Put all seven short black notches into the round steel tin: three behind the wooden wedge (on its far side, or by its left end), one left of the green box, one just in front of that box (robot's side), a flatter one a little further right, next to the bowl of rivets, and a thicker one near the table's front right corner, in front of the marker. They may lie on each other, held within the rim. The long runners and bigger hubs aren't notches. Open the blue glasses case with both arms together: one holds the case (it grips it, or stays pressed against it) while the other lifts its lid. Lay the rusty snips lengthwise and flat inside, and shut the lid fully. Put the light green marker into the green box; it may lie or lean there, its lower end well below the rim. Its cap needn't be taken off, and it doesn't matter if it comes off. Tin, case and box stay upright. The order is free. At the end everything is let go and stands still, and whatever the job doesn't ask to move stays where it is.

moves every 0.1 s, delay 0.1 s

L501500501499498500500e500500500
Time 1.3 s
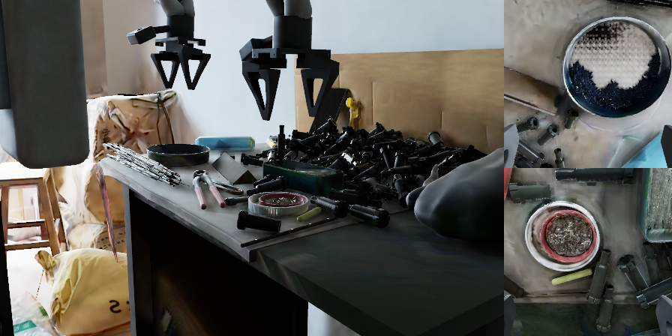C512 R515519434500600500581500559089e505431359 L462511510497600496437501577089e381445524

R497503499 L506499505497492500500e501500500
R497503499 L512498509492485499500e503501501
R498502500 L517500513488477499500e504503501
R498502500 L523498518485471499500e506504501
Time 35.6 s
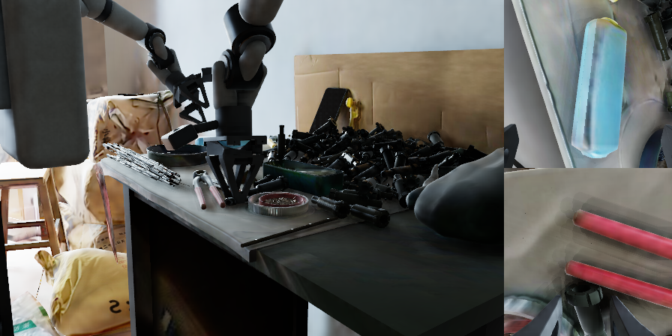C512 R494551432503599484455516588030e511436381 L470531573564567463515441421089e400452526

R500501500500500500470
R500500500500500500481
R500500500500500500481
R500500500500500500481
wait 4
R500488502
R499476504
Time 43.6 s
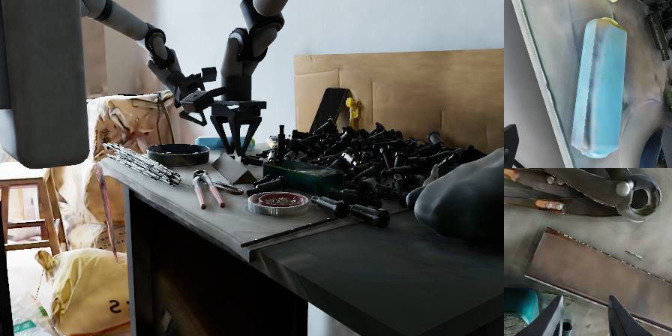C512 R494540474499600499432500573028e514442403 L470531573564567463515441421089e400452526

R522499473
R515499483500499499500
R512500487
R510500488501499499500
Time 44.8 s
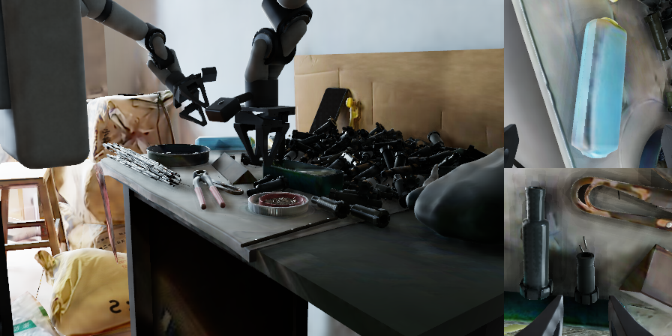C512 R505542458501600500429501570028e514437392 L470531573564567463515441421089e400452526

R500506502
R500506503
R500505503
R500503503
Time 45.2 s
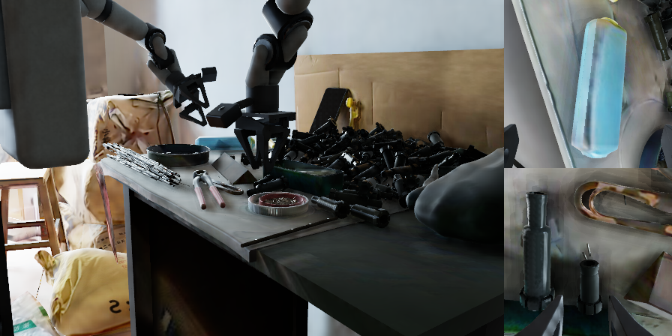C512 R505544458501600500429501570028e514438392 L470531573564567463515441421089e400452526

R500501503
R501501503
R501501503
hold
hold
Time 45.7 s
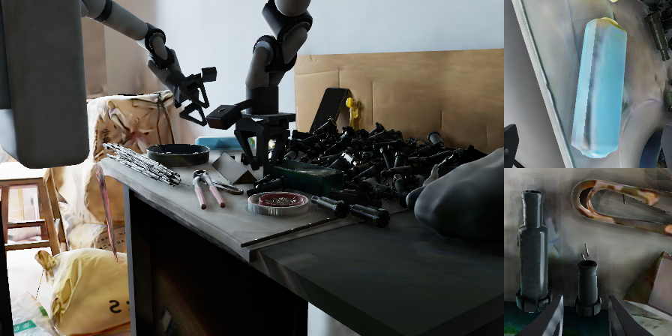C512 R505544459501600500429501570028e514438392 L470531573564567463515441421089e400452526

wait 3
R500504500500498500500
R500509501500496500500
R499507500
R497506499
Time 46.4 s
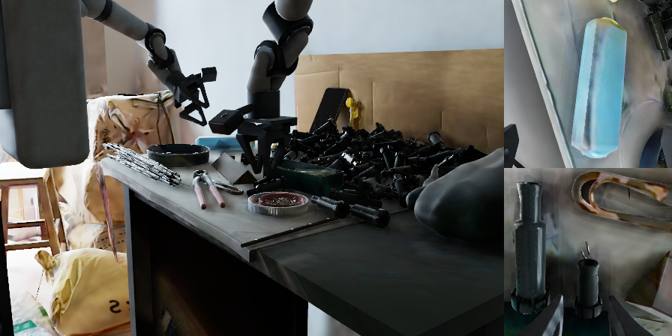C512 R505546460502600501427501569028e514439393 L470531573564567463515441421089e400452526

R498506499
R499508499
R498505499
R499504499
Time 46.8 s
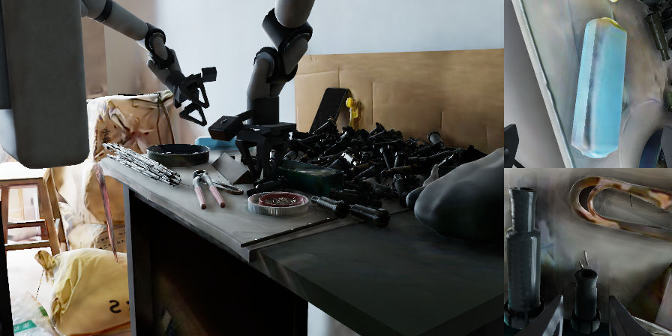C512 R505549459501600501427500568028e514441394 L470531573564567463515441421089e400452526

R499504499
R499505499
R499505499
R499504499
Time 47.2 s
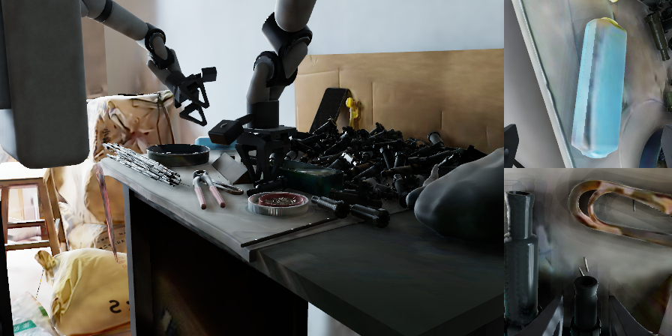C512 R505551459501600500427500568028e514442395 L470531573564567463515441421089e400452526

R499502499
R499501500500500501472
R500500500500500500472
R500500500500500500487
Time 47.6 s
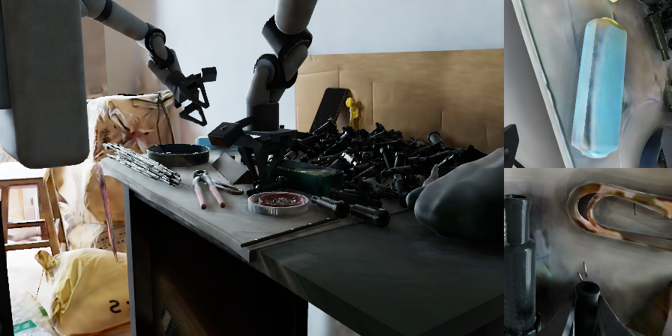C512 R505551459501600501427500568013e514443395 L470531573564567463515441421089e400452526

R500500499500500500489
R500500499500500500489
R500500499499500500489
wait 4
R500488500
R501476500
R500466501
R504463500
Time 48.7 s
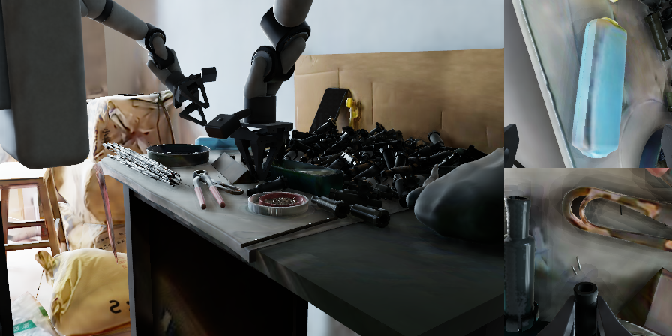C512 R503546459500600500426500567012e514440394 L470531573564567463515441421089e400452526

R495472509
R487481517501501499490
R480490524
R473496527501501501490
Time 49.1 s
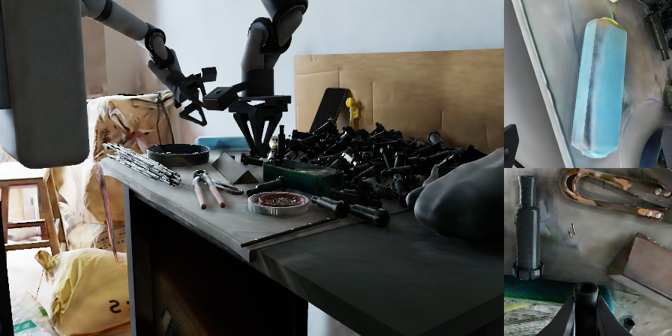C512 R502537463502600499427502569012e513434394 L470531573564567463515441421089e400452526

R474499529
R473501527
R473500527500501501490
R475500527
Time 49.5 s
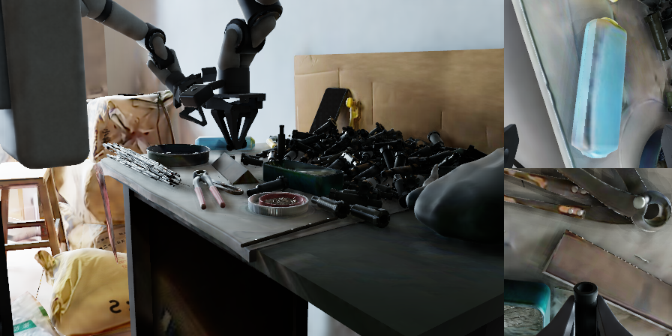C512 R490537475501600500428501569012e513439403 L470531573564567463515441421089e400452526

R475500527501502500490
R474500527
R474500527500501501490
R475500527
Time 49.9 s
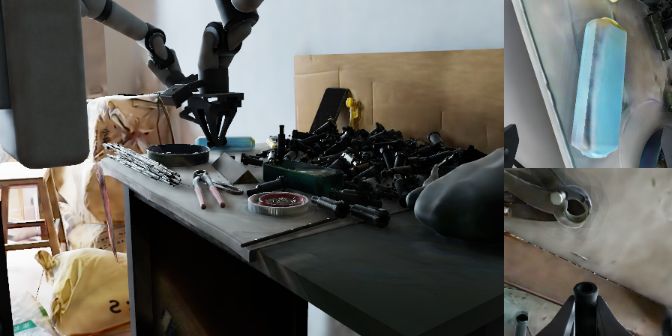C512 R480537485502600500429501571012e511444412 L470531573564567463515441421089e400452526

R474500526500502501490
R473500526
R474500527
R474500527501502500490
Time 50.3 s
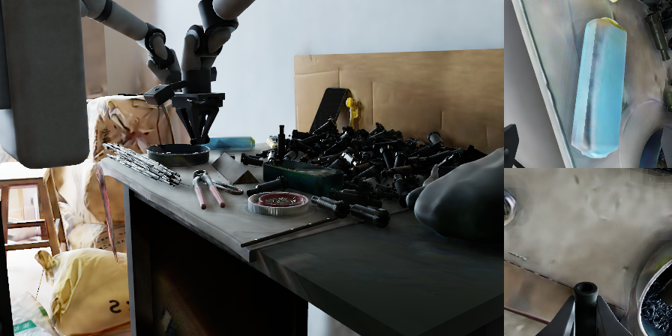C512 R471538495502600500431501572012e508449422 L470531573564567463515441421089e400452526

R473500527
R473500526
R474499527500501501490
R474499527
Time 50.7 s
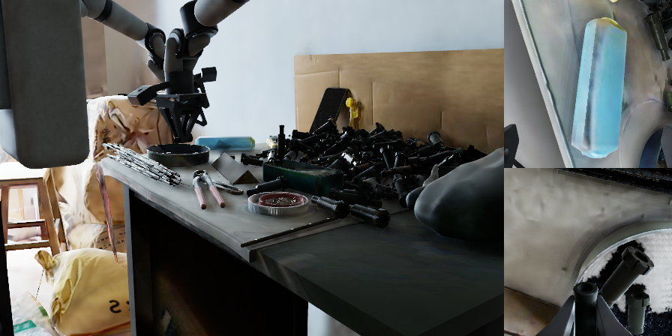C512 R461538505502600500432501574012e502453432 L470531573564567463515441421089e400452526

R474501527501502501490
R476502524
R484501515
R491507508
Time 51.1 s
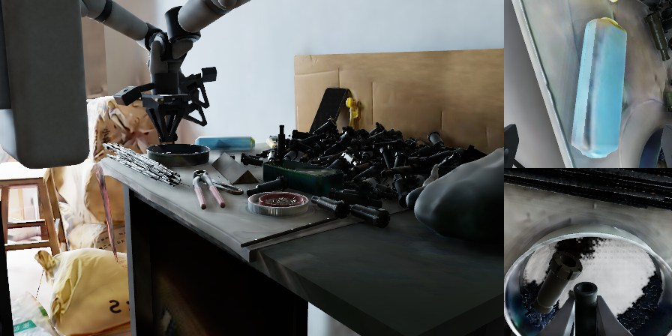C512 R453539513500600500434500575012e496457439 L470531573564567463515441421089e400452526

R496514505
R497516503
R496509502
R496505502
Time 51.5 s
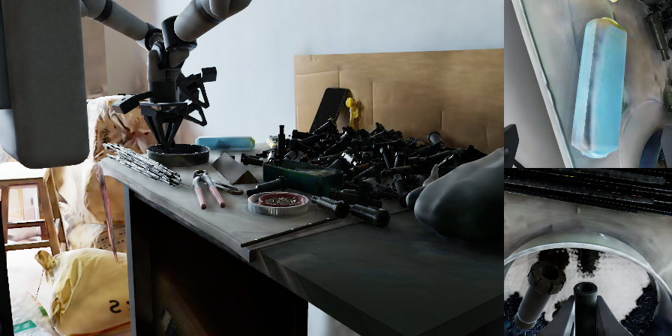C512 R452544515501600500435501576012e493460441 L470531573564567463515441421089e400452526

R498507502
R499508501
R499507500
R498505501
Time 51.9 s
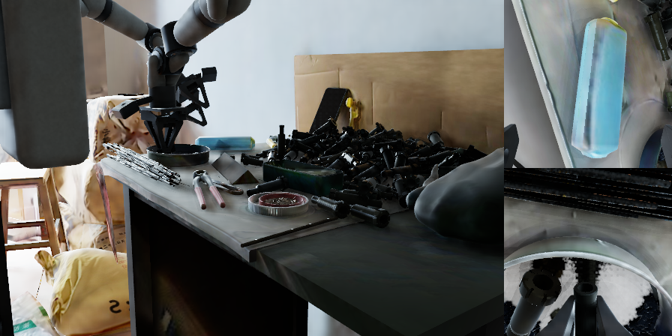C512 R452547515501600500435501576012e492461441 L470531573564567463515441421089e400452526

R497505501
R498505501
R498506500
R499504500500500500514
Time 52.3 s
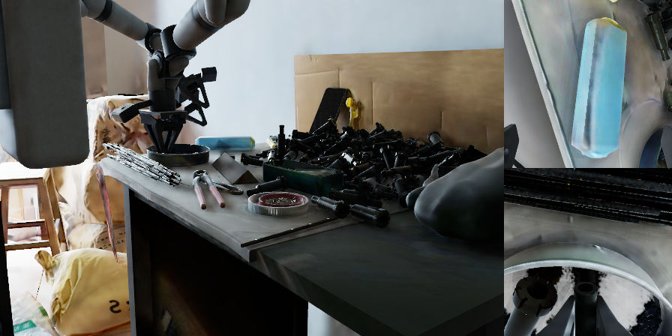C512 R452548516501600500435501576012e491462442 L470531573564567463515441421089e400452526

R498501500500500500510
R498499501501500501508
hold
hold
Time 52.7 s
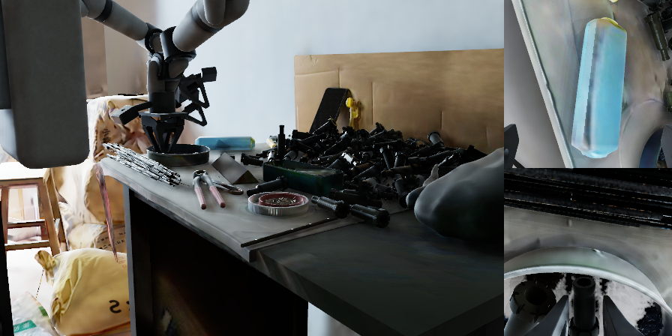C512 R452549515501600500435501576021e491462442 L470531573564567463515441421089e400452526

hold
hold
hold
hold
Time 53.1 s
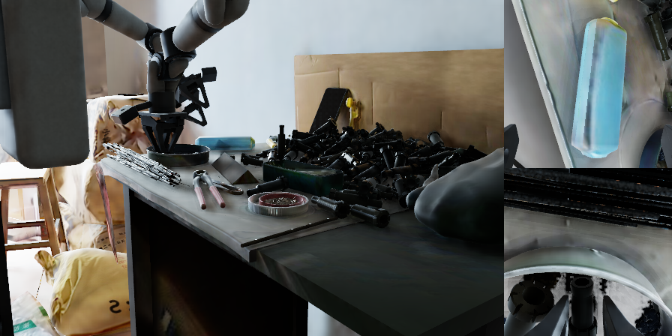C512 R451549516501600500435500576021e491462442 L470531573564567463515441421089e400452526

hold
R500488500
R500476500
R511474497499501498500
R522479492498502497500
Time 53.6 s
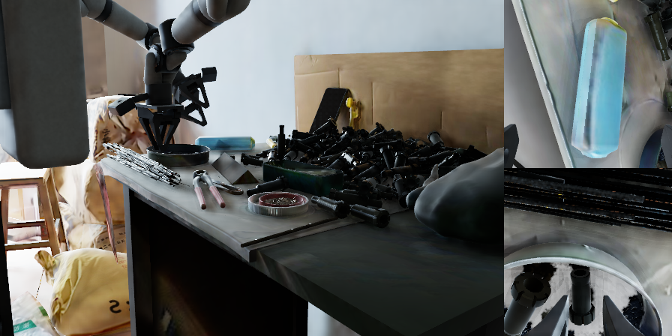C512 R450542516500600502433498575021e493459440 L470531573564567463515441421089e400452526

R532492486497502497500
R537498485497503498500
R537501483497502498500
R535500484498502498500
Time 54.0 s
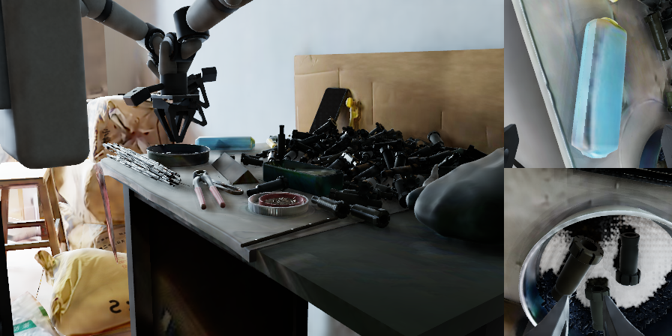C512 R461540511502600499435502576021e498456436 L470531573564567463515441421089e400452526

R534499484498502498500
R533500485498502498500
R533500485498502498500
R533499485498502499500
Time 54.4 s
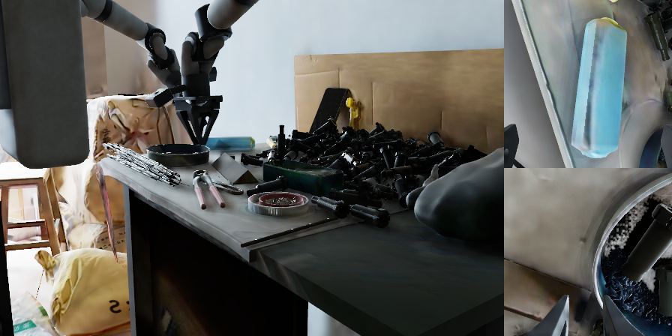C512 R475540504505600495438507578021e504452430 L470531573564567463515441421089e400452526

R533498485498502499500
R534499485498502498500
R533499485498502499500
R533499486498502499500
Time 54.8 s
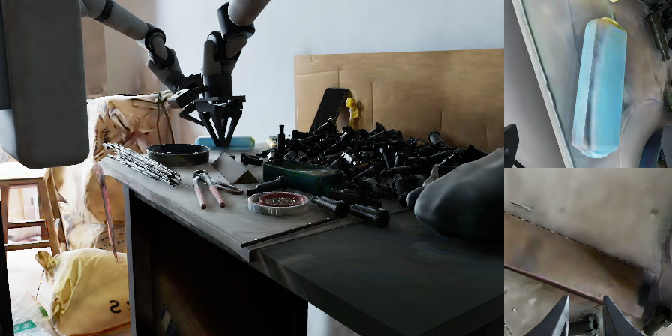C512 R486540499506600493439510578021e507449425 L470531573564567463515441421089e400452526

R534499485498503498500
R535500484498503498500
R536499485498502498500
R533499486499502498500
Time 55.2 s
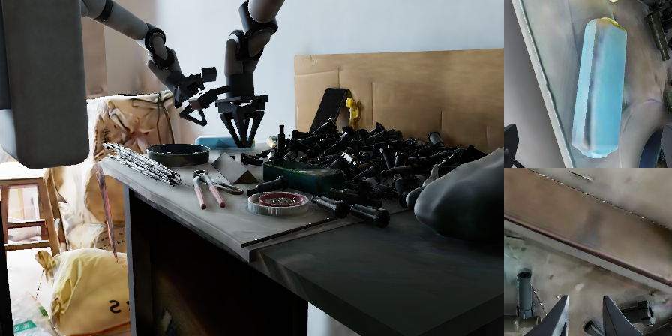C512 R498540493508599490440513579021e509447421 L470531573564567463515441421089e400452526

R522499491
R518501492499502499500
R518501493
R519501493
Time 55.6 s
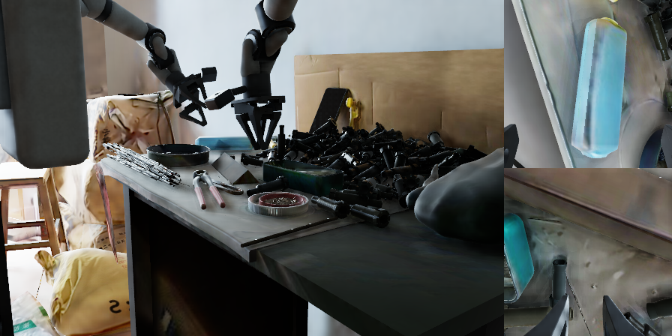C512 R505540489508599488442514580021e510446418 L470531573564567463515441421089e400452526

R516501493499501499500
R510500497
R506503498
R505505499
